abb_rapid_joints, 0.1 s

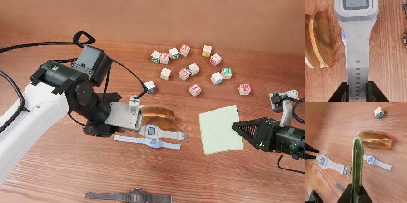R joints -19 79 67 -59 -59 -14, 311 -202 258, 44 75 -50, 29 -64 -71, 5. L joints -19 96 85 -67 22 76, 307 78 199, 7 -42 -90, -99 10 -12, 16. Camera 40 -17 805, 50 3 -87, 10 -99 2
T_ROB_R: MoveAbsJ [-19.4,79.5,67.5,-58.8,-58.8,-13.6], vmax, fine, tool0;
T_ROB_R: g_MoveTo 5.0;
T_ROB_L: MoveAbsJ [-19.1,96.0,85.1,-67.3,21.9,76.0], vmax, fine, tool0;
T_ROB_L: g_MoveTo 16.3;

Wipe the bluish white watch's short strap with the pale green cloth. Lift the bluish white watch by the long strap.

T_ROB_R: MoveAbsJ [-18.8,79.9,68.2,-59.3,-57.9,-15.2], vmax, fine, tool0;
T_ROB_R: g_MoveTo 0.0;
T_ROB_L: g_MoveTo 0.0;
